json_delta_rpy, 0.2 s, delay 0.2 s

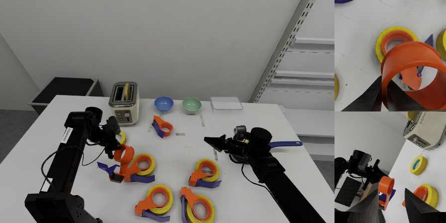R 307 -113 265, 35 93 -9, 45 -25 -86, 31. L 305 251 184, 19 -46 -87, -89 -45 5, 7. Camera -65 38 802, 70 2 -72, 4 -100 2

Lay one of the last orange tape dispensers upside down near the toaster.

{"right": {"position": {"x": 0.4, "y": -0.1, "z": -0.3}}, "left": {"position": {"x": -3.3, "y": 22.1, "z": -9.0}, "rotation": {"roll": 4.8, "pitch": 2.1, "yaw": 0.9}, "grip": 0.00}}
